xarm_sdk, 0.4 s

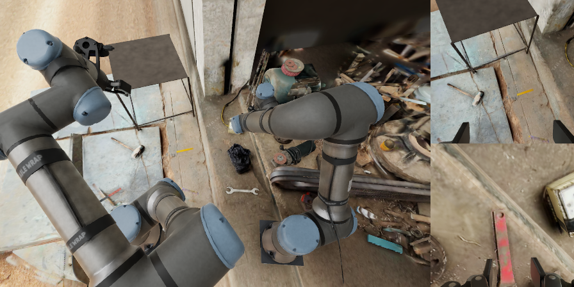R 622 -228 73, 22 -10 -97, 50 86 3, 45. L 373 340 515, 46 -1 -89, 0 -100 1, 87. Camera -121 -10 1073, 50 1 -87, 5 -100 2
right.set_servo_cartesian([622.3, -227.7, 73.4, 178.5, 13.9, 149.5])
right.set_gripper_position(432)
left.set_servo_cartesian([373.5, 339.9, 515.2, 179.6, -27.3, -0.1])
left.set_gripper_position(845)

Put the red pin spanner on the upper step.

right.set_servo_cartesian([645.5, -251.4, 73.3, 179.9, 14.9, 153.9])
right.set_gripper_position(428)
